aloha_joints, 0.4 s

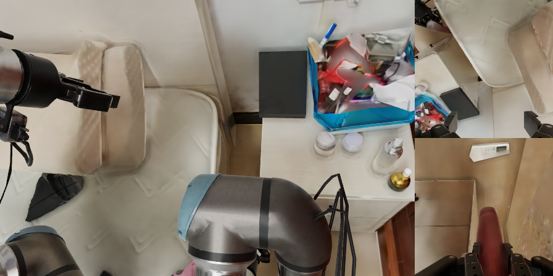R joints 112 -22 146 -259 -88 0, 348 40 360, 64 29 -71, -39 92 2, 34. L joints 72 -126 110 -103 -82 -16, 376 304 910, 49 -2 -87, 1 100 -2, 87. Camera 218 -119 1356, 32 38 -87, 50 -85 -19
[1.253, -2.203, 1.927, -1.794, -1.434, -0.282, 1.00, 1.951, -0.377, 2.550, -4.516, -1.543, -0.002, 0.39]

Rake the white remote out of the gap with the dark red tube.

[1.253, -2.203, 1.927, -1.794, -1.434, -0.282, 1.00, 1.953, -0.969, 2.681, -3.989, -1.568, 0.091, 0.00]
